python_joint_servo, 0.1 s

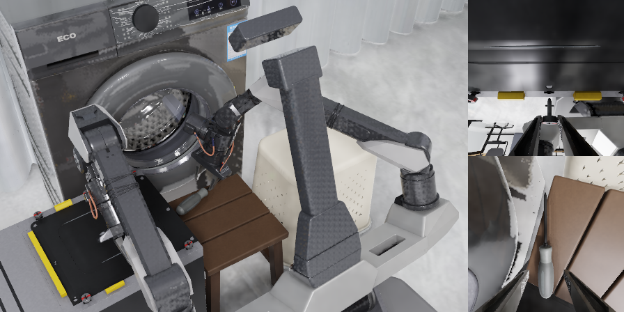R joints 37 148 -120 27 -6 104, 411 5 328, 14 26 -96, -94 -27 -21, 42. L joints -4 124 -76 65 -3 -2, 197 314 435, -73 -1 -69, 1 -100 1, 17. Camera -581 575 1467, 61 -42 -67, -56 -83 0
right.servo_j([0.653, 2.589, -2.092, 0.478, -0.097, 1.819])
right.gripper.move(0.042)
left.servo_j([-0.071, 2.160, -1.321, 1.142, -0.044, -0.033])
left.gripper.move(0.017)

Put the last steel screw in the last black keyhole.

right.servo_j([0.646, 2.604, -2.096, 0.463, -0.092, 1.813])
left.servo_j([-0.069, 2.149, -1.305, 1.122, -0.047, -0.027])
left.gripper.move(0.000)
